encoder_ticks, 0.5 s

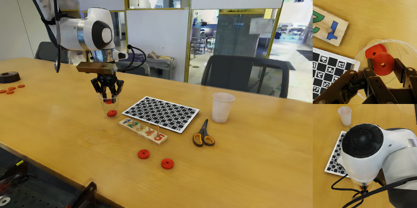R joints 4 27 6 -120 -6 147 4, 574 98 81, -1 0 -100, -16 99 0, 37. Camera -3 -359 407, 83 34 -44, 38 -92 0
2088,2350,2113,682,1980,3721,2095,37

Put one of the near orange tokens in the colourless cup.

2088,2344,2113,678,1981,3721,2094,52
